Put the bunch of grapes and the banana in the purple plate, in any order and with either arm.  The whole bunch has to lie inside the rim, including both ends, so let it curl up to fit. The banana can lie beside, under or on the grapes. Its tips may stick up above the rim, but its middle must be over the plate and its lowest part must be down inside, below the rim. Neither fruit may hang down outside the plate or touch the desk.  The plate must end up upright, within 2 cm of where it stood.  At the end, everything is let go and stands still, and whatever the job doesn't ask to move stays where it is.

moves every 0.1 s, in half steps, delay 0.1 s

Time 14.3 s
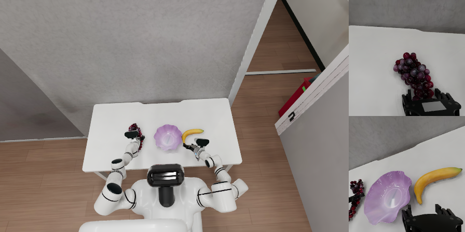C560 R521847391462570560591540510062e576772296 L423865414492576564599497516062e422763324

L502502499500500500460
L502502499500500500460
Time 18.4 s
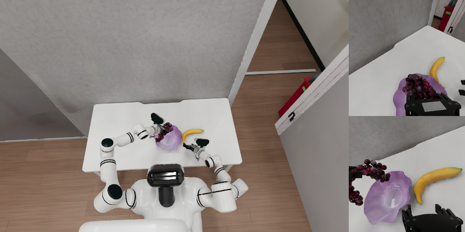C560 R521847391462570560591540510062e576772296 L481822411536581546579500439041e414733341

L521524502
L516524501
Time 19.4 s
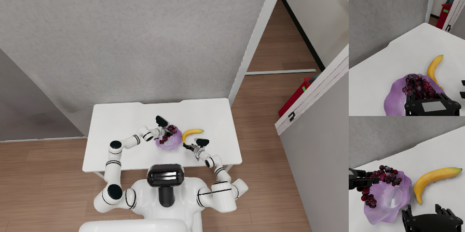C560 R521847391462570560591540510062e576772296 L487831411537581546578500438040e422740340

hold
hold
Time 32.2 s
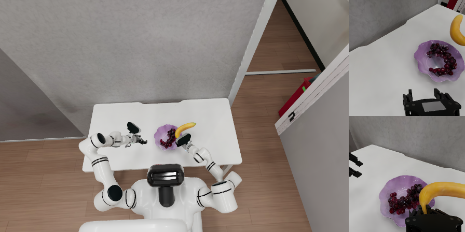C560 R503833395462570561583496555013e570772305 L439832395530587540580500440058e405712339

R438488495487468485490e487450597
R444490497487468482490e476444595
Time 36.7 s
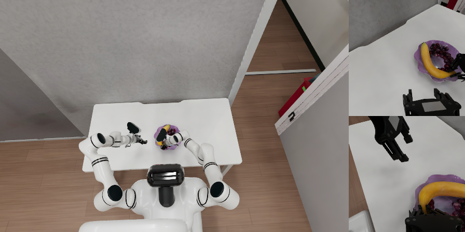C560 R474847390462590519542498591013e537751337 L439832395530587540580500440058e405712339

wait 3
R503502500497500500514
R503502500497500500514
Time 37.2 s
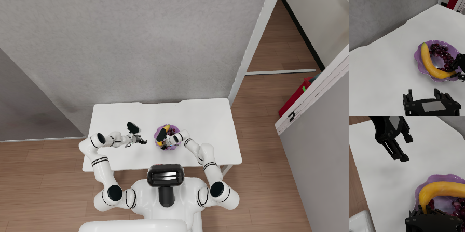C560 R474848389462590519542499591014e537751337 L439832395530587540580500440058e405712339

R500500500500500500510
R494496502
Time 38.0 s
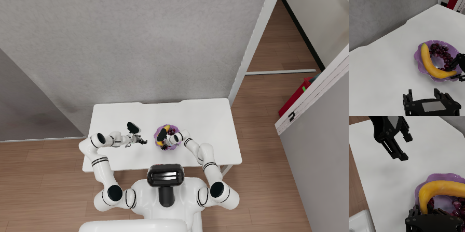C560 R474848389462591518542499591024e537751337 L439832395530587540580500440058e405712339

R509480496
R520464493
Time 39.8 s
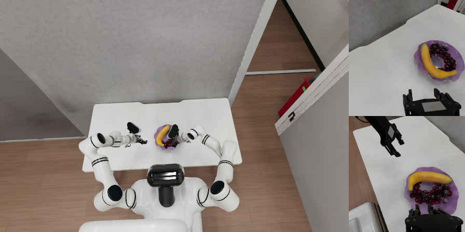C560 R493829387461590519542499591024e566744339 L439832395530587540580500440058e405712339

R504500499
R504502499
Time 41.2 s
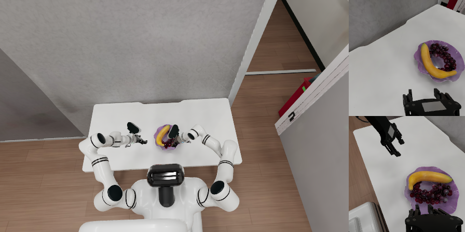C560 R494829387461590518542499591025e566744339 L439832395530587540580500440058e405712339

hold
hold
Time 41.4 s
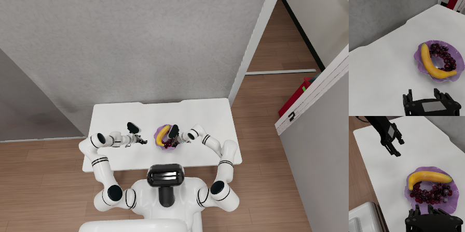C560 R494829387461590518542499591025e566744339 L439832395530587540580500440058e405712339

done
